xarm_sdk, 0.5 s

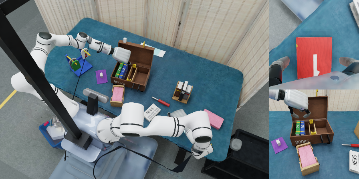R 263 -374 46, -12 12 -98, 71 71 0, 94, tips -5 70 144, -12 152 152, -15 87 76, -34 78 72, -51 80 66. L 487 65 152, 16 1 -99, 12 -99 1, 27, tips 2 92 123, 21 119 149, 21 87 84, 37 78 73, 54 80 67. Camera -237 -341 1155, 48 22 -85, 42 -91 1
right.set_servo_cartesian([263.3, -374.2, 46.2, -179.9, -10.0, 134.9])
right.set_gripper_position(770)
right.move_thumb(-4.9, 69.9, 143.5)
right.move_index(-11.9, 152.4, 151.8)
right.move_middle(-15.4, 86.7, 76.4)
right.move_ring(-34.2, 78.5, 72.5)
right.move_little(-51.5, 80.4, 66.3)
left.set_servo_cartesian([487.2, 65.4, 152.1, 179.4, -9.1, 7.2])
left.set_gripper_position(219)
left.move_thumb(1.8, 92.4, 122.9)
left.move_index(20.8, 119.0, 148.8)
left.move_middle(21.2, 86.7, 83.8)
left.move_ring(37.0, 77.7, 72.6)
left.move_little(54.3, 79.9, 67.2)

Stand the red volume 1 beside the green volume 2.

right.set_servo_cartesian([260.8, -370.6, 26.4, -179.9, -10.0, 134.9])
right.set_gripper_position(819)
right.move_thumb(-4.9, 70.8, 143.1)
right.move_index(-12.0, 151.5, 152.0)
right.move_ring(-34.2, 78.5, 72.4)
left.set_servo_cartesian([486.7, 66.0, 151.2, 179.7, -9.2, 7.2])
left.set_gripper_position(273)
left.move_thumb(1.7, 92.6, 122.5)
left.move_index(20.8, 118.6, 148.7)
